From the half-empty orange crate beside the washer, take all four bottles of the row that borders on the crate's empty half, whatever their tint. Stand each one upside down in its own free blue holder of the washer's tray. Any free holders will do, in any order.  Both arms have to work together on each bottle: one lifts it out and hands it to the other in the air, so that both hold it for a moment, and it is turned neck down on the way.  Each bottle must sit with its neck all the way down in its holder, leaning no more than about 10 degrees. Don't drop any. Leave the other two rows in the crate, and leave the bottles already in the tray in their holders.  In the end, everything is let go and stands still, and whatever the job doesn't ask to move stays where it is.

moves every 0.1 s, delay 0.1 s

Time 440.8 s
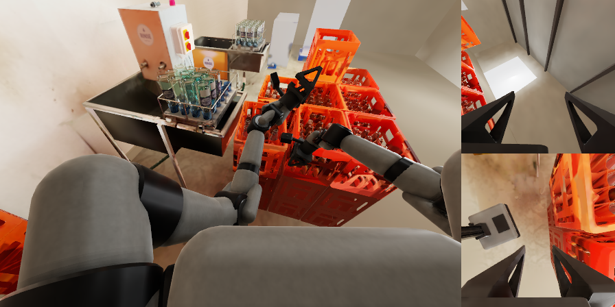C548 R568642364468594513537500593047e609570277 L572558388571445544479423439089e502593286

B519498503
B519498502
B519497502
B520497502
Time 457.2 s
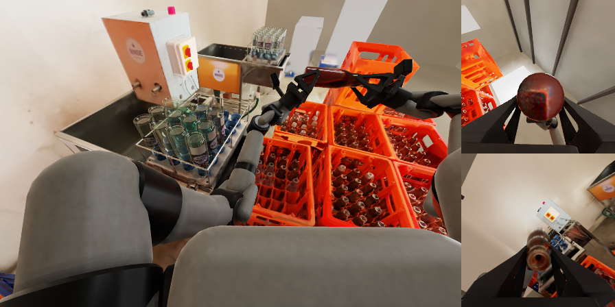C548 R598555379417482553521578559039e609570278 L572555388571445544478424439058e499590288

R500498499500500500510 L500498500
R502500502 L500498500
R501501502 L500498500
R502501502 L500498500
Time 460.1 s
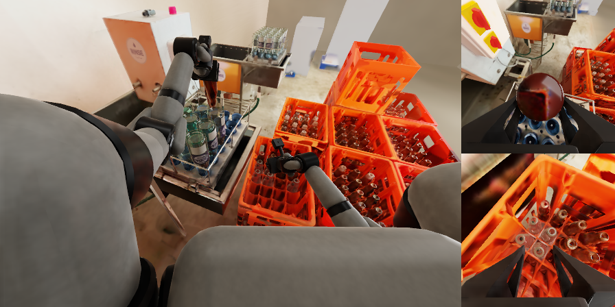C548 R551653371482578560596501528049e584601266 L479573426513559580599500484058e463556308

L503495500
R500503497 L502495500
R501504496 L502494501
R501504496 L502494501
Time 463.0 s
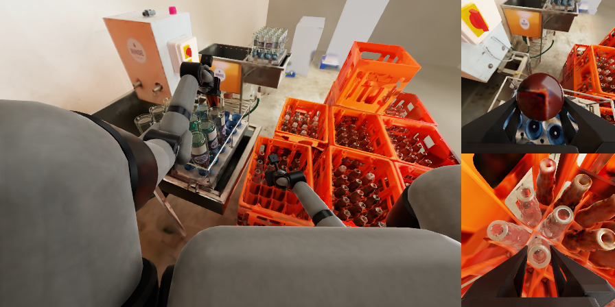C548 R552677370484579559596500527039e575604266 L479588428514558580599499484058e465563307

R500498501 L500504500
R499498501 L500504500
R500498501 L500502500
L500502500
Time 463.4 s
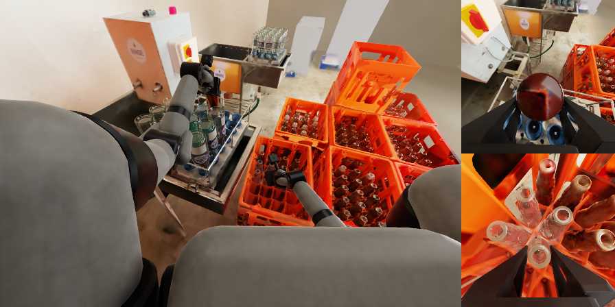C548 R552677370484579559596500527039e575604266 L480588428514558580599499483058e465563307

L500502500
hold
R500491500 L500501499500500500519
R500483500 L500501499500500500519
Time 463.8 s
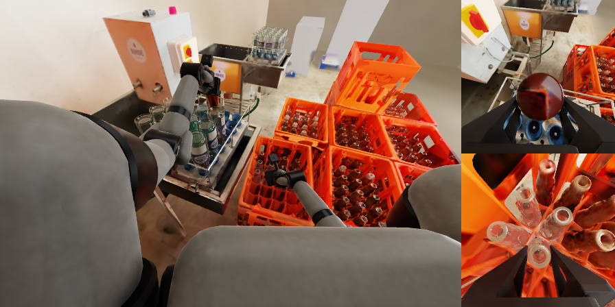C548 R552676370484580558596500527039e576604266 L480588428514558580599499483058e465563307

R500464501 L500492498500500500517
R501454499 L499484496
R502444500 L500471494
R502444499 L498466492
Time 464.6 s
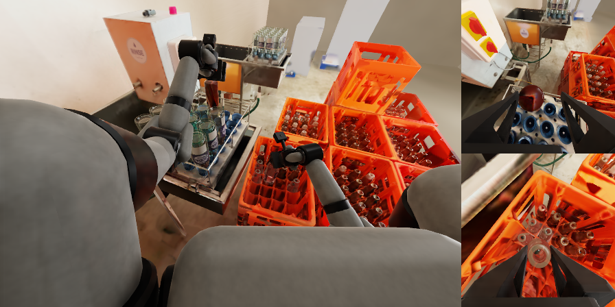C548 R553641370483579559596501527039e580603265 L487569425517553583598497482078e467562307

R526459498505497521490 L573474484503511477509e538518497
R539455495504496528490 L574479482502513474500
R548451495505496529490 L574482479502516471500
R544448495506495531490 L572482477502517469500
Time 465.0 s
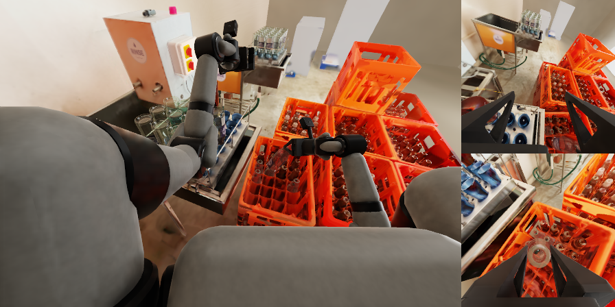C548 R568618371454561564589533532039e588601262 L520557418549537579586465463089e482569306

R543447494507495531490 L571485473502518466500
R547448495507496529490 L570487469501519464500
R547443496511496526490 L568496462500521464500
R546439496514497525490 L563501458499521464500
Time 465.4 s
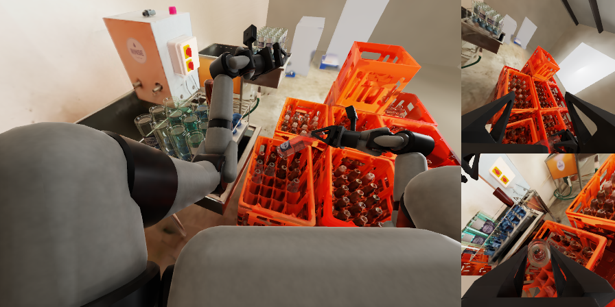C548 R587597369430529566565563541039e596596261 L549551406578503562548433443089e493578300

R546438496517497524490 L554509453498521465500
R547439497520498523490e516482506 L546514452497520466500
R545440499522499522490 L532515462497516471500
R542441500523500521490 L522515473497513477500
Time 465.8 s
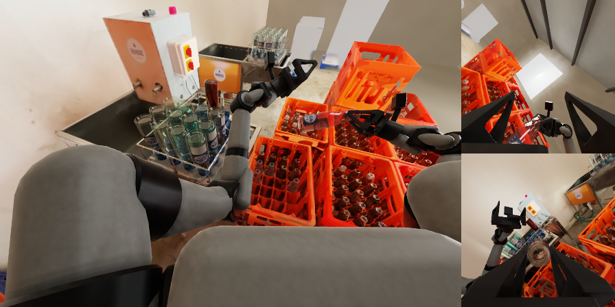C548 R606574369426487566542568560039e601590264 L569555387585465540497422438089e499587291

R531448501521500518490 L511506486499508484500e495504497
R523455501519500516490 L508498492500506489500e493499503
R510468502513499512490 L503495497501503496500
R503478502508499508490 L499497500
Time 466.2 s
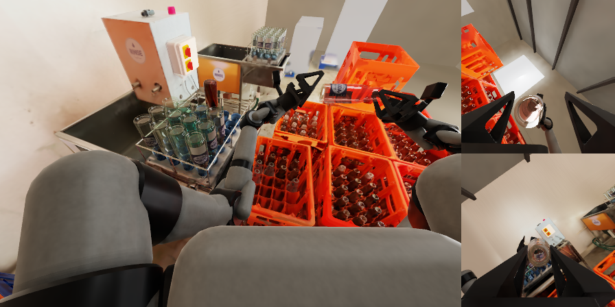C548 R615559370432459561529561574039e602587269 L573557384581452533480423439089e499590288

R500488500504499503490 L498498500
R500493499 L498498500
R501497498 L498499500
R501498498
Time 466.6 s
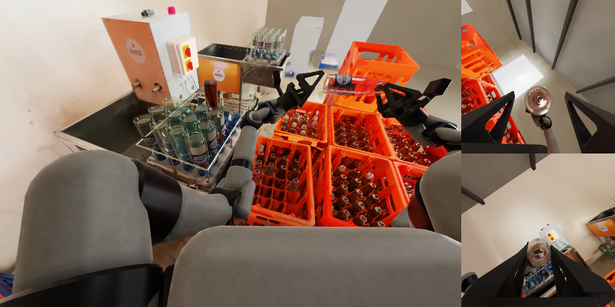C548 R615555370433454558527559577039e601586272 L573556384581452533479423439089e499590289

R501498498
R501498498
R501498499
hold
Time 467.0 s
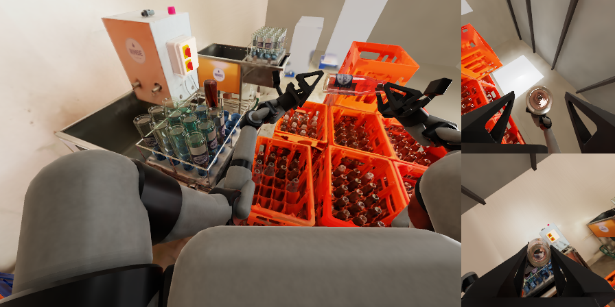C548 R615555370433453558526558577039e601586272 L573556384581452533479423439089e499590289

hold
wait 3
R494500501
R488501503500500501490
R478502507
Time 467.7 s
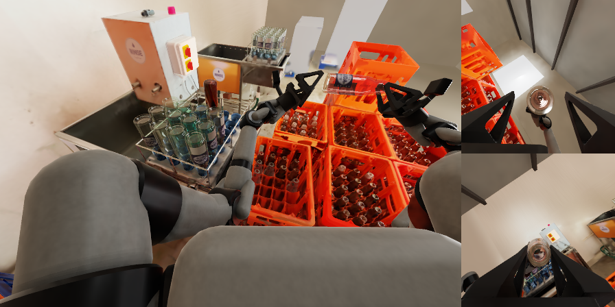C548 R614554370433453557526558578039e600587272 L573557384581452533479423439089e499590289

R471504509
R471503509
R473502508 Le493499503
R483501506 L500499500500500500488e492499503
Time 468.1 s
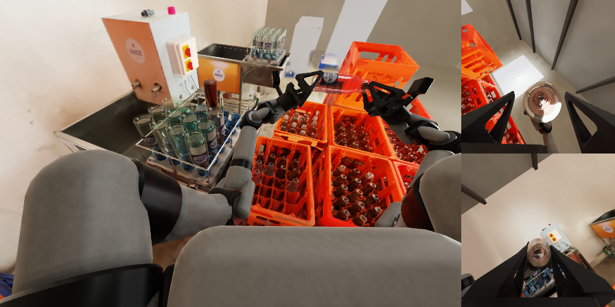C548 R602555373433452557525558578039e595591273 L572556384580451533478424439089e498590289

R491500503 L501501500500500501487
R497500502 L502501500500500500460
R498500501 L501500500500500500460
L500500500500500500460
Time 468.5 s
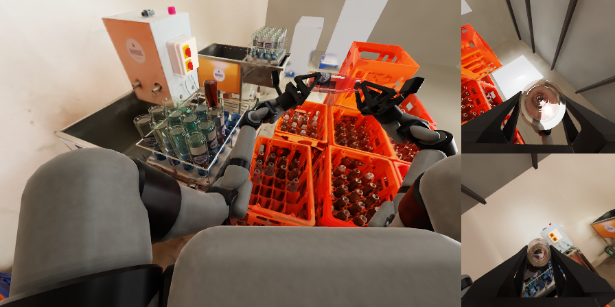C548 R600555374434452557525558578039e592592273 L572556384581451533478424439056e497590289

L501498499500500500460
L501499499500500500460
L501499500500500500460
R498499501
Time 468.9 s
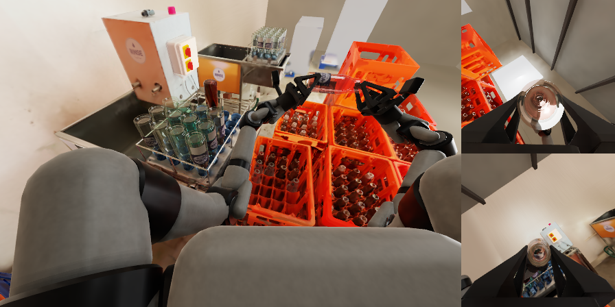C548 R600555374434452557525558578039e592592273 L572556384581451533478424439056e497590289

hold
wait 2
R500500500500500500514
R500500500500500500511
R500500500500500500510
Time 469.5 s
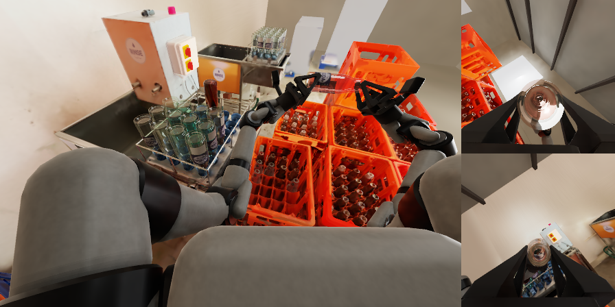C548 R600555374434452558526557578047e592593273 L573557384581452533479423440056e497590289

L497497500
L497497501
L498498500
L499498500
R508500498 L499498500
R515499496 L499498500
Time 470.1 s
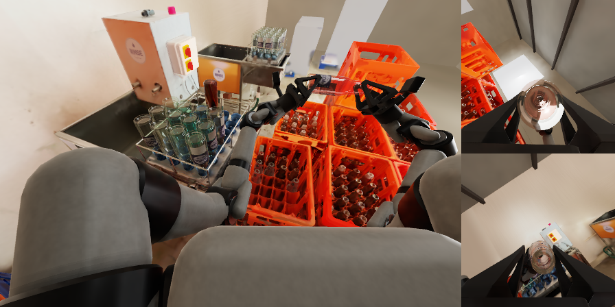C548 R600555374434452557526558578049e593592273 L573558384581452533479423440056e496590289

R525499493 L497492505500500503490
R534496490 L495485509500499506490
R517510493497498492500 L487472521500497517490
R497523497495495484500 L479466531499496527490
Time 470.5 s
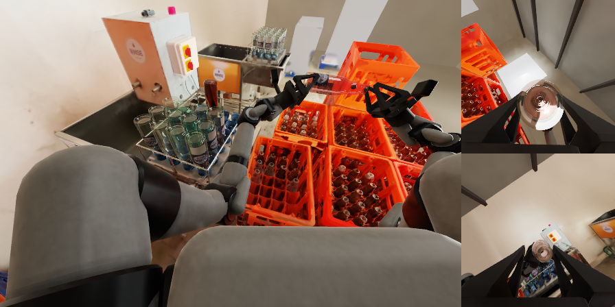C548 R610556371433454557526558577049e598589271 L570557389586465537491419442056e494585294

R475544502492492478500 L459462531501495532490
R465558503491492475500 L448465525501495534490
R458565502491492475500 L436481519500494533490
R457564502492493476500 L430491517500493530490
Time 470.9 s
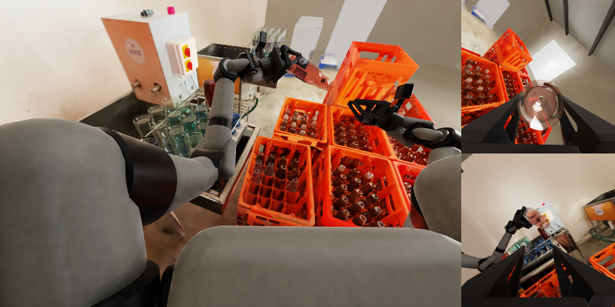C548 R596576373416485552536555575049e603586268 L549547401589508545534424445056e486570305

R456564502494494478500 L429500512499493526490
R456563503495496479500 L426502512499492525490
R455564502497497480500 L426505510500492524490e455476503
R454562502499498481500 L425506509501491523490e452476499
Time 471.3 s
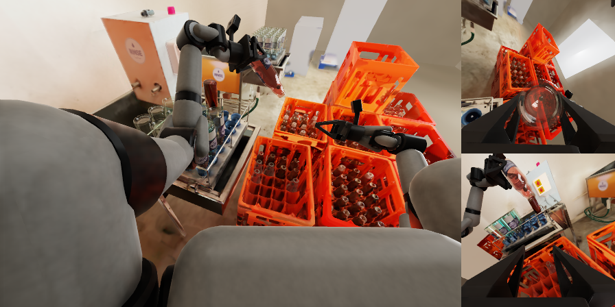C548 R580598374412511546545548575049e603589266 L523549405578535551561438450056e473561309

R453561501500498481500 L423509509500490522490
R452560500501498480500 L422511509500490522490
R453559501503499479500 L423511510500489523490
R452558501504499478500 L425512511501489523490
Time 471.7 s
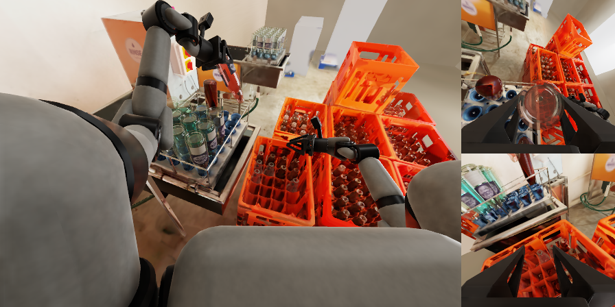C548 R558626375418539543555530578049e597593265 L490556408553559561585464461056e455552307

R455554500504499479500 L428514515502488522490
R459550500505500479500 L432515519503487522490
R471542501504500481500 L448517521502489518490e493479498
R477533502503500483500 L466518521502492514490e503482502
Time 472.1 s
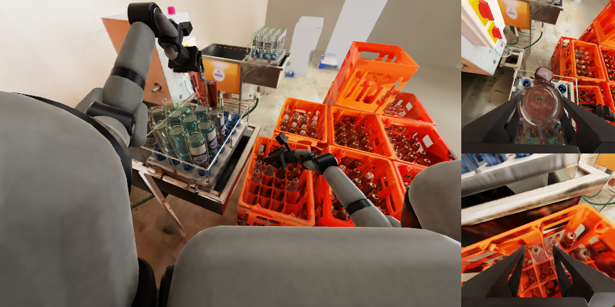C548 R541646373430557543559512580049e591597266 L466564414526569568596489474056e448546304

R489519505503500488500 L486511515502495508490
R496512505502500492500 L497505511502498504490
R502507503500501496500 L503497507
R503502502 L501495503
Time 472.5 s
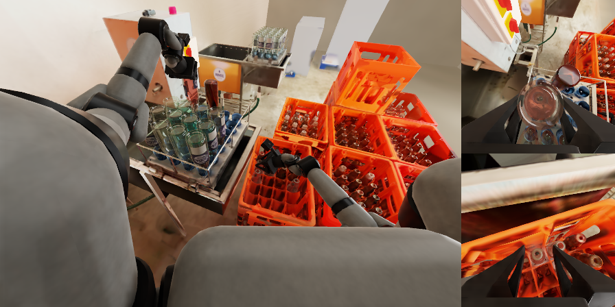C548 R536654374438565545559501581049e587598269 L460571419514571569598500480056e449543305

R503501500 L499494502
R503501500 L499494502
R503501500 L499494502
R503501500 L499494502
R502500500 L499495501
L499497501
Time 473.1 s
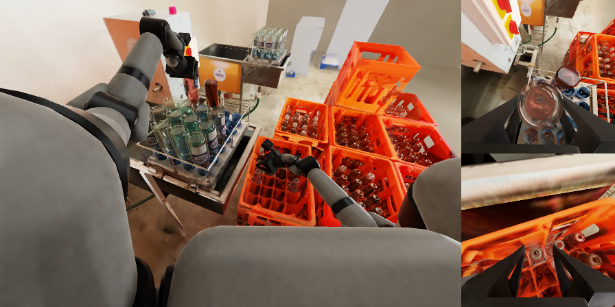C548 R536654374439565545559500580049e587597269 L460570419514571569598500480056e450543305

L499497501
L499498500
hold
hold
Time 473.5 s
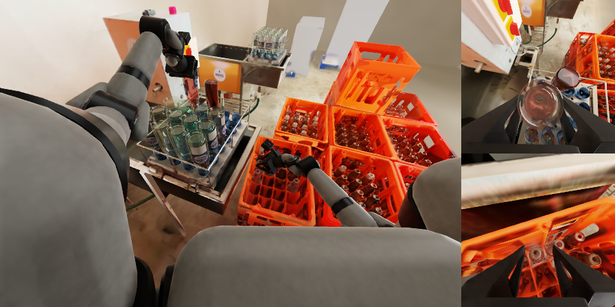C548 R537654374439565545560501580049e587597269 L460570419514570570598500480056e450543305

hold
hold
hold
hold
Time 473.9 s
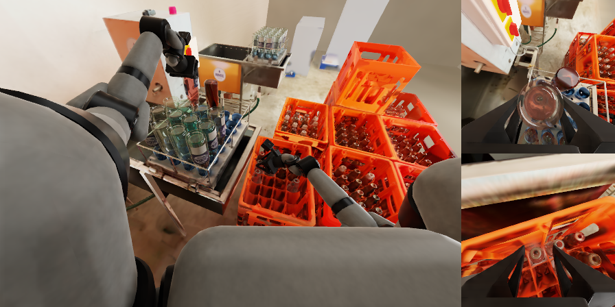C548 R537654374439565545560501580049e587597269 L460570419514570570598500480056e450543305

hold
hold
R499506500 L500502498
R499513500 L500505496
R498526499 L499509496
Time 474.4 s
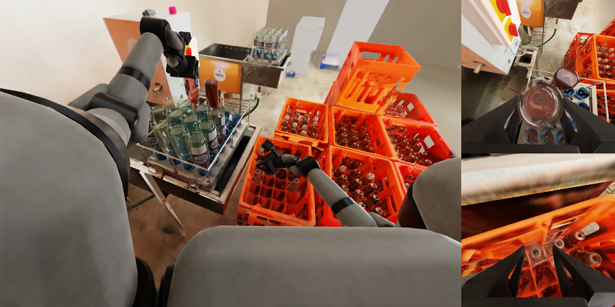C548 R538657374440566545560501580049e586598270 L461570419515569570598500479056e449544305

R495533500 L497511496
R495534500 L497510497
R495528501501499500500 L498508498
R495516504 L498508499
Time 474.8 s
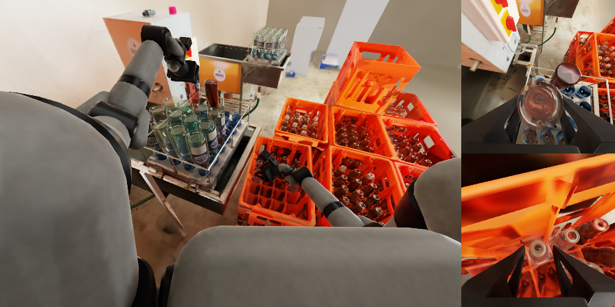C548 R536672372439567543559501581049e581599272 L461574418515570570598500479056e448547304

R497510505 L499508499
R499507505 L499509500
R499507504 L499511499
R498502503 L500515500
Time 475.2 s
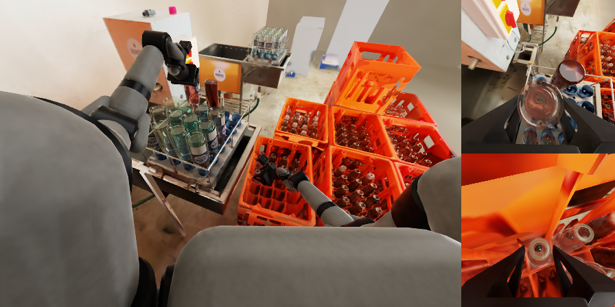C548 R536677373439566544559501581049e577599274 L460576418514570570598500480056e448549304

R498497503 L500519501
R499495503502500500460 L499522501
R499496503502500500460 L499523501
R499496503501499500462 L499520501
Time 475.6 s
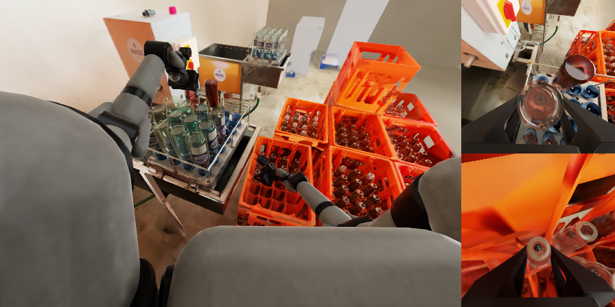C548 R536678373440567544559501580038e577599275 L459582418514570570598500480056e447551303

R499496502501499501462 L500516501
R498496502501499501462 L501510500
R499496502 L501506500
R499497502 L500504500
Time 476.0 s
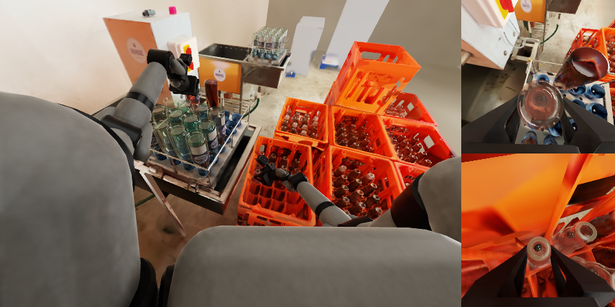C548 R536678373440566544559500581038e577599275 L459586419514570570598500480056e448553303

R499497502 L501503500
R499497501 L501502500
R499498501 L501502499
R499498501 L501501500
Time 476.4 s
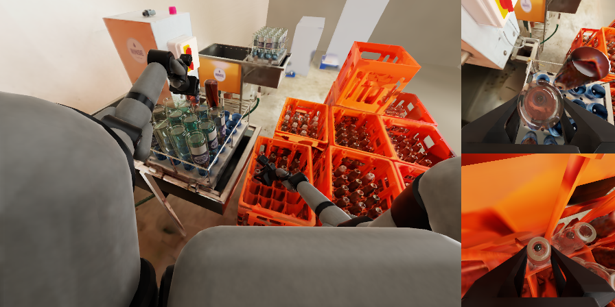C548 R536678373439566544559500581038e577599275 L459587419514570570598500480056e448553303

R500498501 L500502499
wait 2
R500491500 L500502499499500500520
R500484500 L500502499500500500520
R500466500 L501493499500500500518
R502455499 L498486498
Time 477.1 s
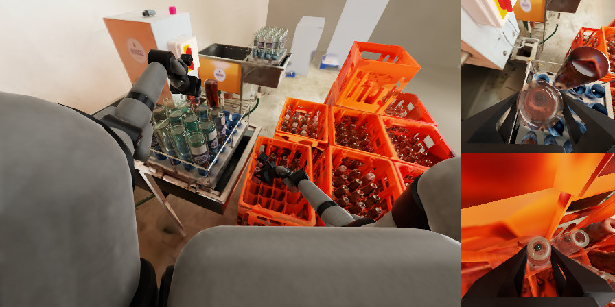C548 R535670374439565544559500581038e580599273 L460586419514570570598501479074e448552303

R502446499 L498473495
R504448497 L498460494
R503451497 L508457496502500497500
R502455497 L522462498504501493500
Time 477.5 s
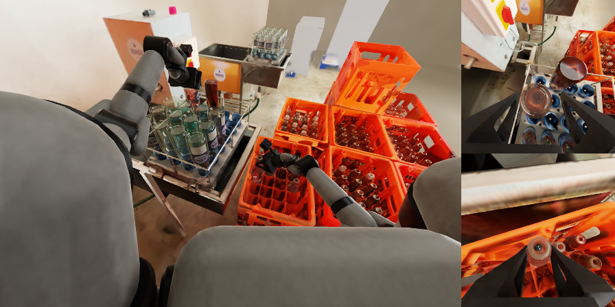C548 R535648374438565545558499581038e589596269 L461573418516568571598499479074e448551304

R508464496497501500490 L545471500505502488516
R513469494495500501490 L562476502506503485516
R528466489491499507490 L571482503505505482510
R541460484487498512490 L571483504505505481500
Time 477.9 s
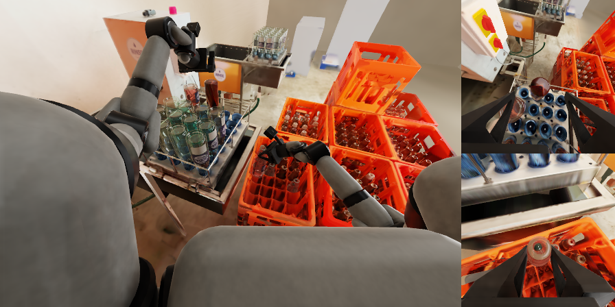C548 R538633372434564540557509581038e595592268 L483562419531558575595482474089e455553306

R552454486488499517490 L568480504506505481500e542519508
R551454485489500522490 L571478503506505481500e545517506
R549453487492501526490 L574481501505507479500
R548456488493502528490 L573482500505507478500
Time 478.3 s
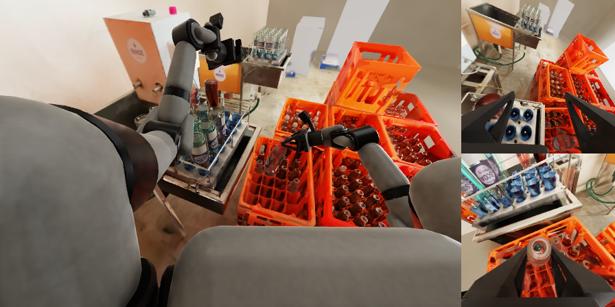C548 R560609369417545533550534580038e604588265 L511552420550539577585461465089e470559309

R550455492496505530490 L570485497504508477500
R549454495498506531490 L570489493503510475500
R549453499502507532490 L571493485503513472500e537520492
R548451501505508533490 L569496479503514470500e536524488
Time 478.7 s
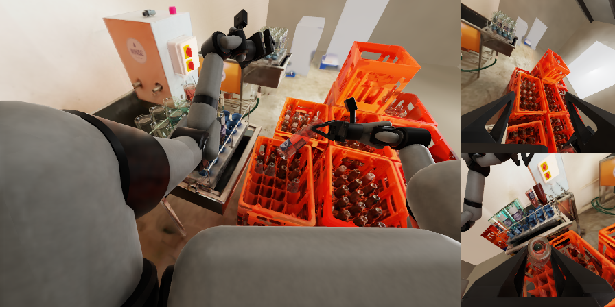C548 R578592368409513539540551576038e605587264 L536546418567517572565441453089e482564308

R550448504508511533490 L562506470501515468500
R552447506510512532490 L556510462501518467500
R549451508511512530490 L542520457500518467500
R546453508512512527490 L532525455499517470500
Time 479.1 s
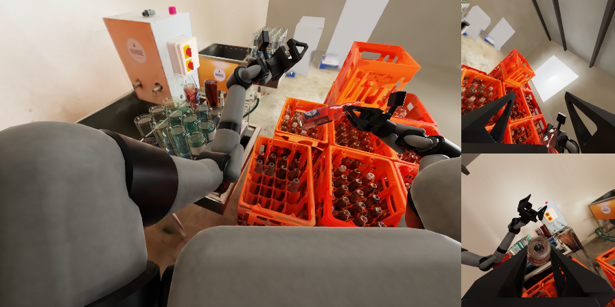C548 R603569370424463553528556578038e599590268 L564547403583475551514422438089e493577300

R537461509511512522490 L522525461498513476500
R529467509510511517490 L515520469499510480500
R513478507506507511490e491500510 L510511481500506486500
R504484505504504506490 L509504489500504491500
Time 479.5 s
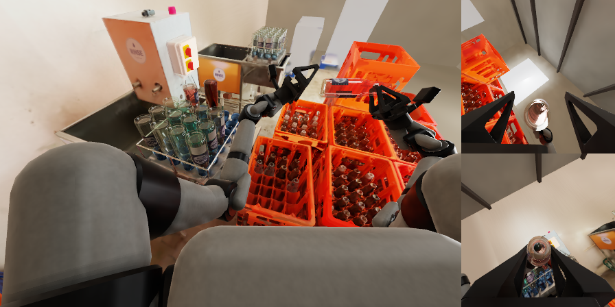C548 R614556373443441557527551581038e594590274 L571555390580454539485422439089e496587292

R499493502 L504501496499502496500
R499497501 L501499499e497499501
R499497500 L499500500
R499498500 L500503500
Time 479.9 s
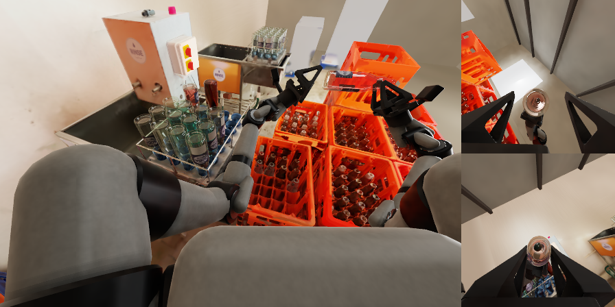C548 R615554374446438557528550582038e593591275 L573554388578448536477424439089e497587291

R499498500 L499503502
R499498500 L499502501
hold
hold
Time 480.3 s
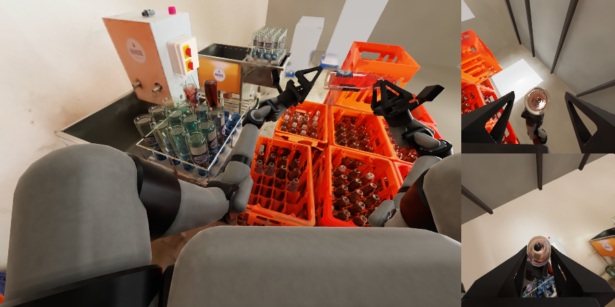C548 R615554374446438557528550582038e593591275 L573555388578449536478423440089e497587292

hold
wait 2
R493500501
R486500501500500501490
R475502503
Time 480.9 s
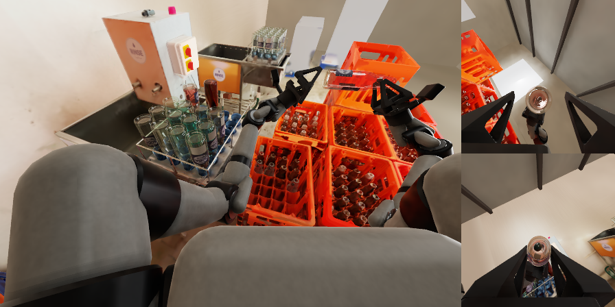C548 R613552374446437556528549582038e591592275 L573555388578449537478423440089e497587291

R469507506499500503490
R469508508
R474505508
R484504506 L500499500500500500487
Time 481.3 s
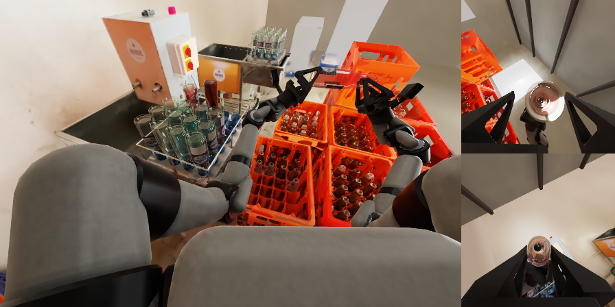C548 R601553377447436556526551582038e585596275 L573555388578449537478423440089e496587291

R491503503 L500499500500500500487
R498504501 L500499500500500500460e495498502
R500503500 L500499500500500500460e495498502
R501503500 L501501500500500501460
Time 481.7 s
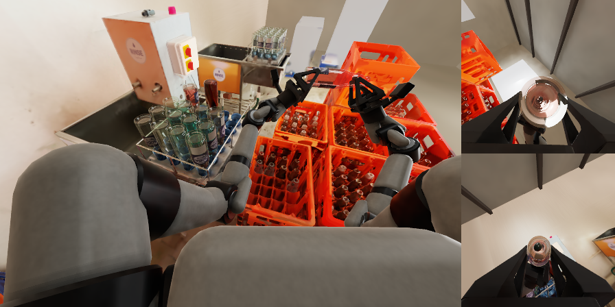C548 R598554379447437557527551582038e582597276 L572554388577448537477423440057e496587292

L501501501500500501460
L502501500500500501460
L502501500500500501460
hold
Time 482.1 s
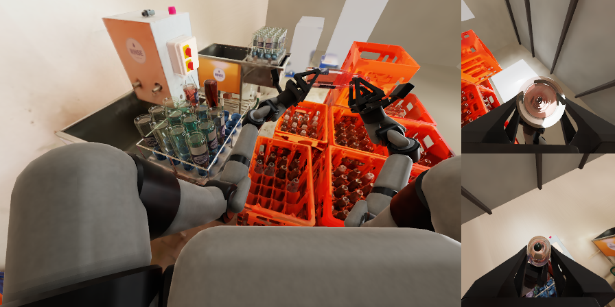C548 R598554379448437557527551581038e582597276 L572555388577448537477423440057e495587292

hold
hold
hold
hold
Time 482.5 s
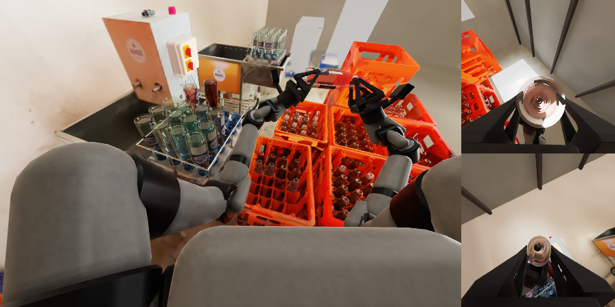C548 R598554378448437557527551582038e582597275 L573555388578449536478423440057e495587292

R500499499500500499514
R500499499500500500511
R499499500500500500510
L499497499
L499496499
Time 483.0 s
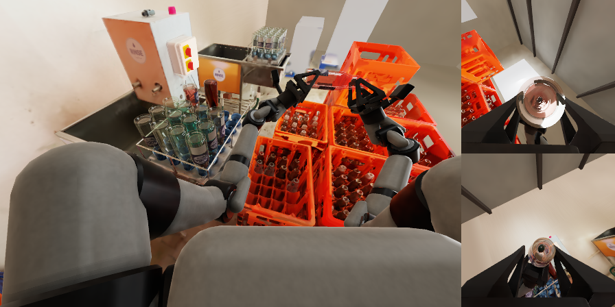C548 R598555378447437557527551582048e582597275 L573556388578450537479423440057e495587292

L499497499
L499497499
R507499498 L499498499
R515499496
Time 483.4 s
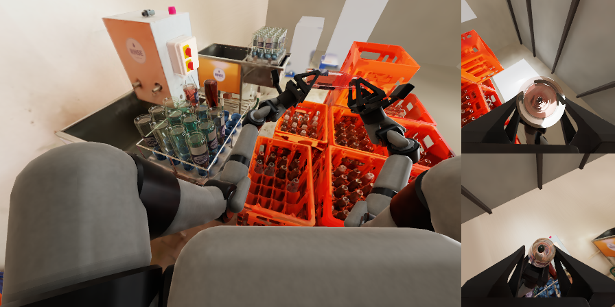C548 R598554378448437557527551582048e583597275 L573556388578450537479423440057e495587292

R527499493 L497496504500499502490
R535498490 L493492510500498504490
R525506497497498491500 L488483523501494514490
R513511503496496483500 L485476535502490522490
